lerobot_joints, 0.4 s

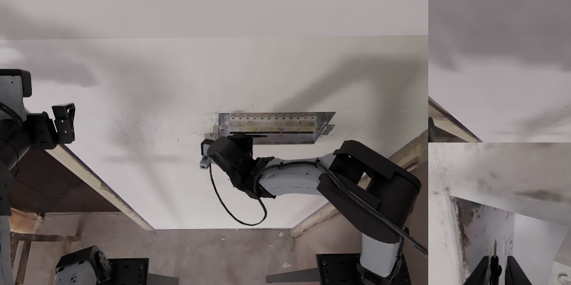R joints 54 115 55 11 41 -53, 349 -26 21, 82 0 -57, 57 2 82, 13. L joints 18 52 66 -48 15 11, 278 355 309, 84 0 -54, 0 -100 -1, 98. Camera -23 42 790, 42 0 -91, -2 -100 -1
{"right_j1.pos": 53.7, "right_j2.pos": 115.2, "right_j3.pos": 54.9, "right_j4.pos": 10.8, "right_j5.pos": 41.5, "right_j6.pos": -53.4, "right_grip.pos": 14, "left_j1.pos": 18.3, "left_j2.pos": 52.2, "left_j3.pos": 65.8, "left_j4.pos": -47.5, "left_j5.pos": 15.2, "left_j6.pos": 10.7, "left_grip.pos": 100}

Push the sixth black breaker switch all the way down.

{"right_j1.pos": 57.1, "right_j2.pos": 108.5, "right_j3.pos": 49.0, "right_j4.pos": 9.0, "right_j5.pos": 44.4, "right_j6.pos": -50.6, "right_grip.pos": 5, "left_j1.pos": 18.3, "left_j2.pos": 52.2, "left_j3.pos": 65.8, "left_j4.pos": -47.5, "left_j5.pos": 15.2, "left_j6.pos": 10.7, "left_grip.pos": 100}
